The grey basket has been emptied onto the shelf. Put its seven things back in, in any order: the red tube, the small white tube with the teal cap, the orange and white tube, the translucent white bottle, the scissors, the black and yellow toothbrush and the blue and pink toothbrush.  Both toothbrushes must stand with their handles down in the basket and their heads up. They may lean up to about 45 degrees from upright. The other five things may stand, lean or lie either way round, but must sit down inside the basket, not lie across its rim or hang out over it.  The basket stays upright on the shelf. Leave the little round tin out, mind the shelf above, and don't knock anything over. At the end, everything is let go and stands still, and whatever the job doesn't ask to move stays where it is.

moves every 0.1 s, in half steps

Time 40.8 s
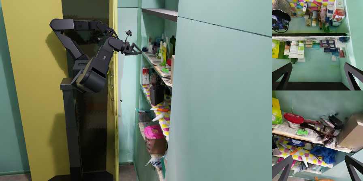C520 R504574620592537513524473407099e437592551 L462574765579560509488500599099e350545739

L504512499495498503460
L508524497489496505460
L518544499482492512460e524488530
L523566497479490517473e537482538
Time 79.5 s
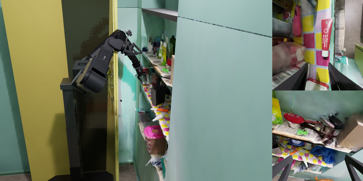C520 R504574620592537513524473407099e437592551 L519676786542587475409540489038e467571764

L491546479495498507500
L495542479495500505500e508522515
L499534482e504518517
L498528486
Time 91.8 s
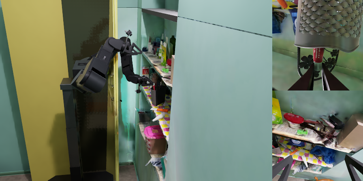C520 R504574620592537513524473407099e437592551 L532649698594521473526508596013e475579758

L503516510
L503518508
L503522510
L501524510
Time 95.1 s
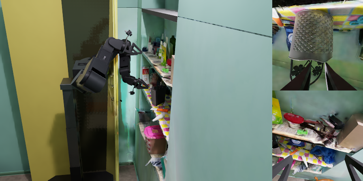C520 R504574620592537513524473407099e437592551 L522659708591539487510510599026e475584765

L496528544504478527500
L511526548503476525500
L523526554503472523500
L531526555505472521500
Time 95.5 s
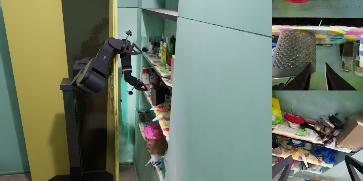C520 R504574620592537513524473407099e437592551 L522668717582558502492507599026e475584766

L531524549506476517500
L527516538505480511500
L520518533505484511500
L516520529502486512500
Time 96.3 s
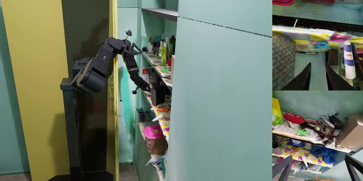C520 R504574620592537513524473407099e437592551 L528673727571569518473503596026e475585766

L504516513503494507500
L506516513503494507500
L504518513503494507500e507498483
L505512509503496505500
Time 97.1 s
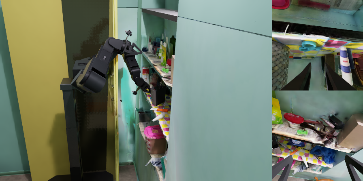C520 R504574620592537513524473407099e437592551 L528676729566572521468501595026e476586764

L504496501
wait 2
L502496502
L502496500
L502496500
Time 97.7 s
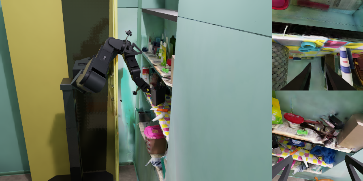C520 R504574620592537513524473407099e437592551 L528677729565572522468500595026e476586763

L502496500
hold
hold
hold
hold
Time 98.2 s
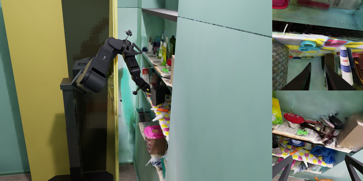C520 R504574620592537513524473407099e437592551 L529676729566572522468500595026e476585763

L500514486500504502524
L498526473500510502524
L497526477500508502513
L494538487499508508500
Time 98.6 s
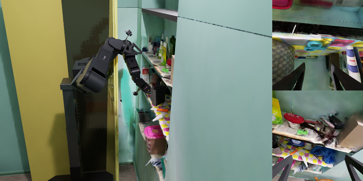C520 R504574620592537513524473407099e437592551 L530677726568571519473500596049e477586761

L499544492497510508500
L499542494499508508500
L497534495499504506500
L501528496
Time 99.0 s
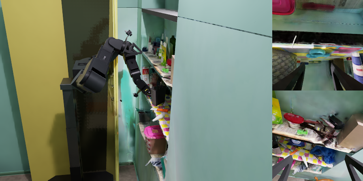C520 R504574620592537513524473407099e437592551 L531681725567573515478500597049e479588760

L502528498
L502530500
L502530500
L500526500
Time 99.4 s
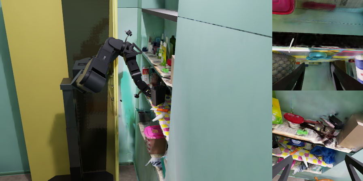C520 R504574620592537513524473407099e437592551 L533683725567573515478500597049e479590760

L496526499
L494524499
L492524497e505510493
L492520497e505506493
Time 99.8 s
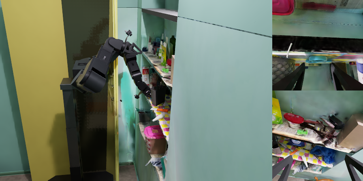C520 R504574620592537513524473407099e437592551 L533685725566573515478500598049e480590759

L492516499
L496510499
L496510499
L496510499
L496510499
L496508499
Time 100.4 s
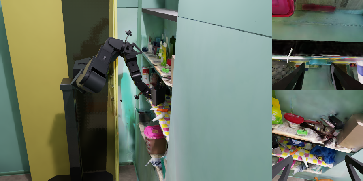C520 R504574620592537513524473407099e437592551 L533686725566574515478500598049e480591759

L498504500
hold
hold
L498502500500502502460
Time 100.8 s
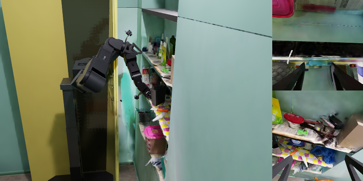C520 R504574620592537513524473407099e437592551 L532686725565574515478500598042e480591759

L498502500500502502460
L502498502502500498466
L502498502500500498472
L500500500500500500472
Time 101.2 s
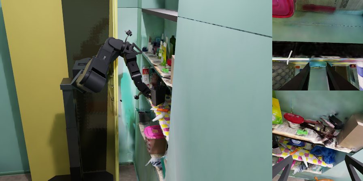C520 R504574620592537513524473407099e437592551 L533686725566574515478500598029e480591759

L498502500500500502472
hold
hold
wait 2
L499486494
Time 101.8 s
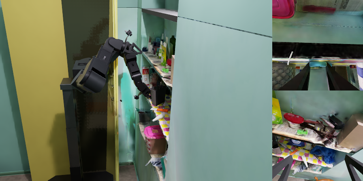C520 R504574620592537513524473407099e437592551 L532687725565575515478500598029e480591759

L496472485
L503452492497498490490
L510436499495500479490
L518422519488496474490
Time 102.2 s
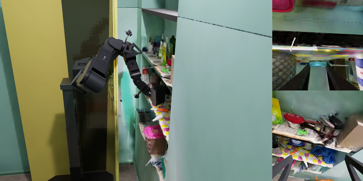C520 R504574620592537513524473407099e437592551 L533681725570569515477502597029e479589761

L526416544484488469490
L525412538480484471490
L518414515473484474490
L511414479469486477490
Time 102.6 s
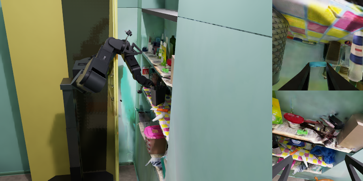C520 R504574620592537513524473407099e437592551 L537667732580558516467521592029e473586771

L503418466468484483490e476466511
L496422445467486487490e484464496
L493422438469488490490
L487432419465490491490
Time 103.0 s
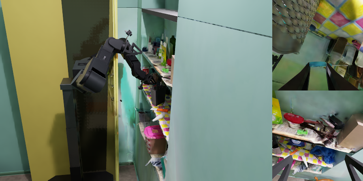C520 R504574620592537513524473407099e437592551 L536656724581556514456544578029e470583772

L481438419465490493490
L477440420465492493490
L475444424467492493490
L473450432467492493490e499488490
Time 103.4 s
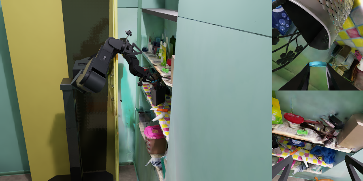C520 R504574620592537513524473407099e437592551 L533647711582556509450564558029e471582771

L473452437465492491490
L473452452467492489490
L474450456465492489490
L478460471467492491490e491492507
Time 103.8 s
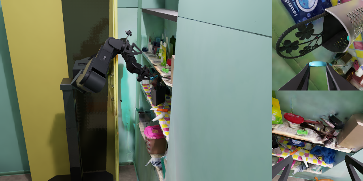C520 R504574620592537513524473407099e437592551 L530638703586550504452580536029e471582771

L480468481467492489490e491490507
L486464496470492486490
L493460505470492484490
L503466507466492483490
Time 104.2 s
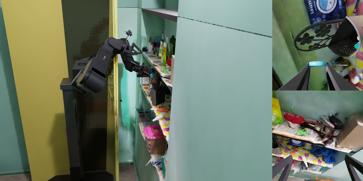C520 R504574620592537513524473407099e437592551 L529631702591541500460591512029e470583774

L505478497466498485490e496508514
L504496488471502492490e500500500
L505498491483502493490
L506490487485502492490
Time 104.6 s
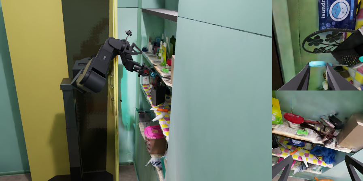C520 R504574620592537513524473407099e437592551 L531629700594534493466594494029e471586775

L503494490490502497490
L502506488492504501490e502490488
L504498486490502499490e502486484
L504498486497502495490
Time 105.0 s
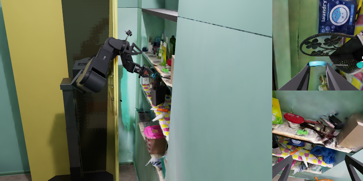C520 R504574620592537513524473407099e437592551 L532631698594533490466593488029e472587774

L505488480493504495490
L504492488494502497490
L501494494e499490492
L501498494e499490492
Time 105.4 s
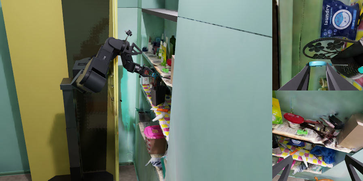C520 R504574620592537513524473407099e437592551 L532631697594531488467593485029e472586773

L499498496
L499488496
L501488496
L501488496
L501490496
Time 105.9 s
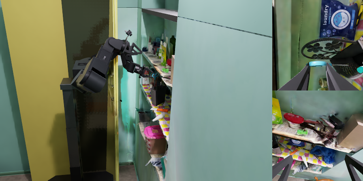C520 R504574620592537513524473407099e437592551 L532631696594531488467593485029e472586772

L500492498
hold
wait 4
L513518506495494505490
L525536512490490511490
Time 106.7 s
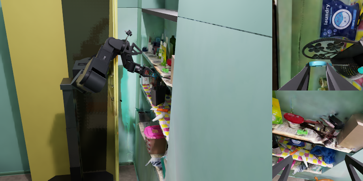C520 R504574620592537513524473407099e437592551 L534630697594532489467593483029e473586771

L532554515488488514490
L532572515487486518490e523530483
L529570510487484518490e521524477
L525562510492488513490
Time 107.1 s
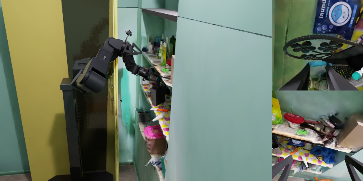C520 R504574620592537513524473407099e437592551 L540639699592540494460587471029e476590769

L517544508493492509490
L512552514494490513490e510514489
L509542507492492511490e508504483
L509536505499494508490
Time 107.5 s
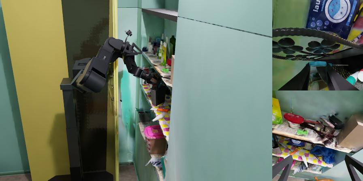C520 R504574620592537513524473407099e437592551 L542647700589546497456582464029e478592767

L507526507497494506490
L505524507497496504490
L501528504497496506490e504500488
L501536504497496510490e506500485
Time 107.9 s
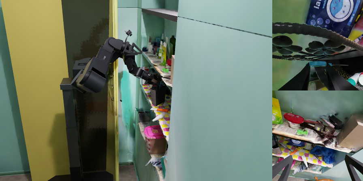C520 R504574620592537513524473407099e437592551 L544650701588548499455580460029e478592765

L501532504501498506490
L505516505497496504490
L503518505
L502516502e503498492
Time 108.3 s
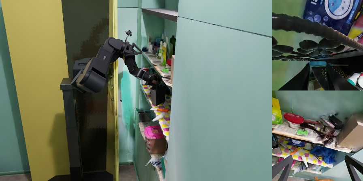C520 R504574620592537513524473407099e437592551 L545651701587550500455579458029e479592764

L498514500e503498492
L496514501
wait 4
L498504502
L500502502
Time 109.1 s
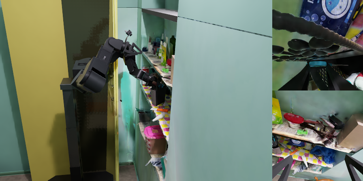C520 R504574620592537513524473407099e437592551 L544653701586551500454578458029e479592763

R500500500500500500460 L500502502500500500514
R500500500500500500460 L500502502500500500513
R500500500500500500460 L500502502500500500512
R500500500500500500468
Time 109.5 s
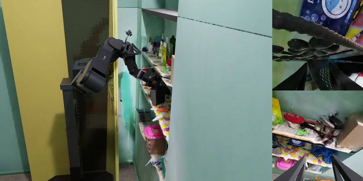C520 R504574620592537513524473407042e437592551 L544653701586551500454578458040e479592763

R500500500500500500483
hold
hold
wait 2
R505516497500496500500 L490490497
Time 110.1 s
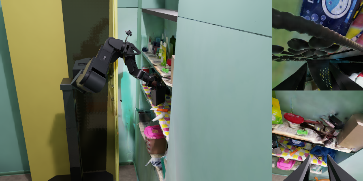C520 R505574621592536514524473407031e437592550 L544653701586551500454578459040e479592763

R509534495502494502500 L481480493
R514564486503494507500 L465464489
R514578486501490506500 L457448488
R508564489499492508500 L467458489e482460497
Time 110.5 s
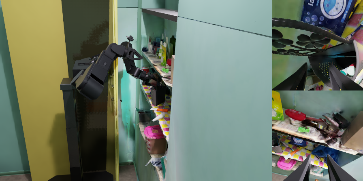C520 R507583619591537519530474408031e434599548 L538649700586551500454579459040e478588763

R508564487501494508500 L467466491e484466498
R511570493501490506500 L462470495
R514590484501492510500 L453476491
R512588486500492512500 L461478492
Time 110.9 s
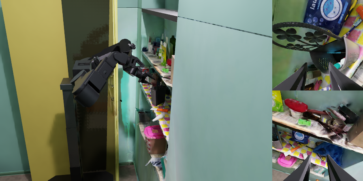C520 R510595618589538526537475410031e429606545 L531644699586551500454578459040e475583763

R510588489500492512500 L469478492
R510586487500494512500 L473480492
R508588489500494514500 L483484493
R507586491500494514500 L493488493
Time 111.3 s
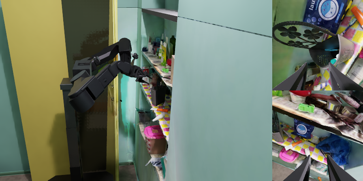C520 R512609617584543531544478413031e425610544 L527643699586551500453578459040e475581763

R508586487500494514500 L501488496
R510586487500496514500 L500488498
R513584482500498514500 L500488498
R512584486500496516500 L501488496
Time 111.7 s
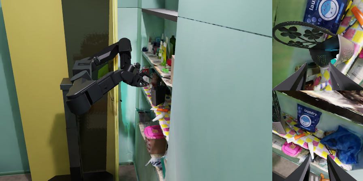C520 R513625617579550537551481416031e423612543 L527643699586551500453578459040e474581763

R513584482502500516500 L501490496
R512584484502498516500 L500492498
R510584485500496516500 Le501508508
R513582482500498516500 Le503510507
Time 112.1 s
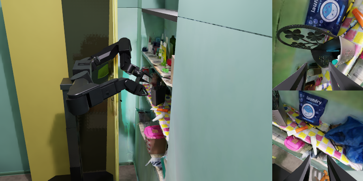C520 R515639616572556541557486419031e424612543 L527641698587550499454579459040e474581763

R514584484499498518500 L500504502
R514584486498498516500 L501510506
R518584490498494516500 L499510504
R516584498500490516500 L499510504
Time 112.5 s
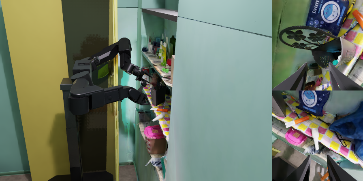C520 R517654615565562545562492422031e428611544 L527641698587550499454579459040e474581763

R521582495498494516500 L500508502
R513554492496498512500 L500504502
R510546497497496510500
R512544500499494508500
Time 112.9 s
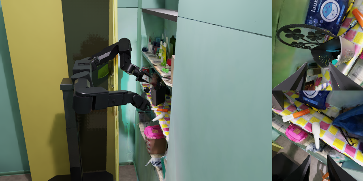C520 R520663615559566547565496424031e433610545 L527641698586550500454579459040e474581763

R512556498499496510500
R511546495497498508500e535482513
R507536495497498508500e529480512
R510514499497498504500
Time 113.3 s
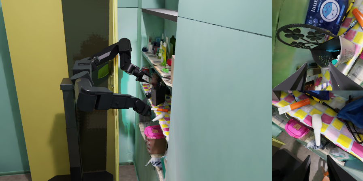C520 R521672615555569547567498426031e439608547 L526641698586550500454579459040e474582763

R510514499497498504500
R506520499
R508518499499498504500
R504522499499498506500
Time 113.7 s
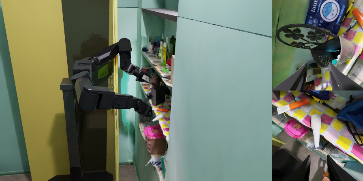C520 R522673615553570548568498427031e441607548 L527641698586550500454579459040e474582763

R504526499497500508500
R502522500497500506500
R500514502
R498512498
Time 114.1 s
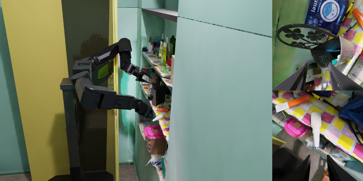C520 R523675615552571548569499427031e443607549 L527641698586550500454579459040e474582763

R498510498
R500510498e509492505
R498510498e509492505
R504498499
R508488503
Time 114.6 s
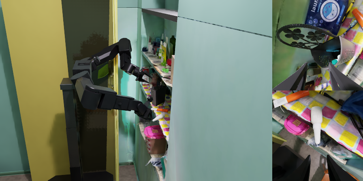C520 R521678614550573547568500427031e444606549 L527641698586550500454579459040e474582763

R508492503
R504494503
hold
hold
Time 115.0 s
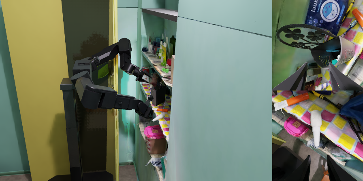C520 R523676615551572547569499427031e444606549 L527641698586550500454579459040e474582763

hold
R498504498
hold
hold
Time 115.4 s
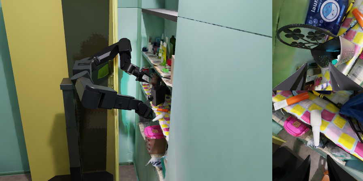C520 R522676615551572547568500427031e444606549 L527641698586550500454579459040e474582763

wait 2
L497504510504498503500e496490499
L482508542515494506500e480464497
L463510588531486512500e458430498
L445498634542480514500e434400499
L433486660544472514500e416390496
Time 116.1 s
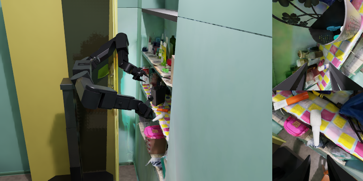C520 R522676615551572547568500427031e444606549 L519645718579558521450580469040e466570763

L417484672542466516500e410398495
L410480661536464517500e414412496
L416476634528468514500e424432497
L441478585517480507500e448456497
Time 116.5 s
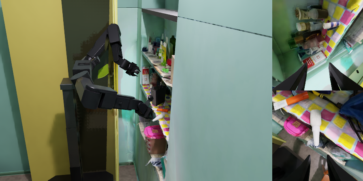C520 R522676615551572547568500427031e444606549 L504642746565558550447581474040e452555763

L470490538508492503500e474480496
L488496512
L495494507
L497494508
L497494508
